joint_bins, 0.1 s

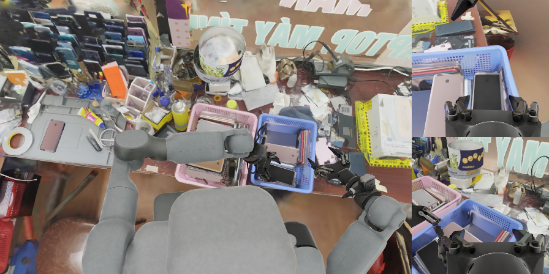R joints 84 -74 -86 117 3 -29 -79, 303 -445 226, 75 31 -58, 40 -92 2, 89. L joints -2 -90 69 -80 -38 33 31, 264 -309 114, -24 -61 -75, -93 36 1, 75. Camera 60 -12 1322, 29 -2 -96, -7 -100 0

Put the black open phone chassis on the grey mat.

128 128 128 128 128 128 128 255 128 127 128 129 128 128 128 215
